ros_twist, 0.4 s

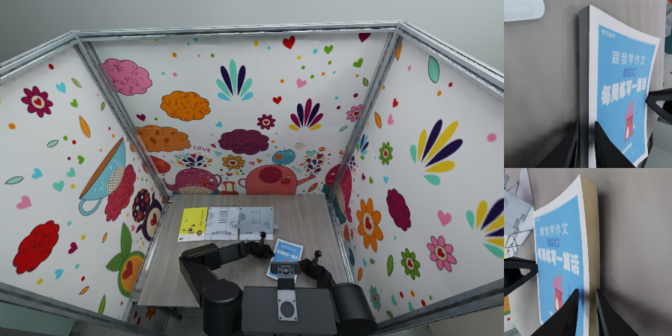R 289 -137 26, 51 53 -68, -24 -67 -71, 18. L 342 12 18, 2 -73 -68, -24 -67 70, 16. Camera -127 73 1254, 68 4 -73, 3 -100 -3

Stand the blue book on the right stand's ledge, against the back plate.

right_twist: {linear: {x: -0.003, y: 0.004, z: 0.050}, angular: {x: -0.03, y: -0.12, z: 0.00}}
right_gripper: {position: 0.017}
left_twist: {linear: {x: -0.006, y: -0.004, z: 0.052}, angular: {x: -0.03, y: -0.10, z: 0.01}}
left_gripper: {position: 0.012}
